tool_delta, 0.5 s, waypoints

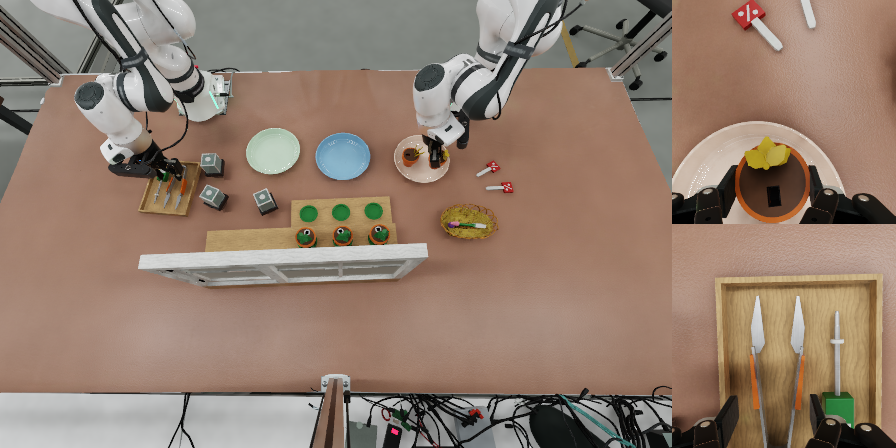R -587 870 483, -1 100 -8, -100 0 9, 62. L 330 853 539, 35 94 -4, -17 2 -98, 61. Camera 935, -2 94 33, 100 2 0

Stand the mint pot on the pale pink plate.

R500500500 L494467510499495493485
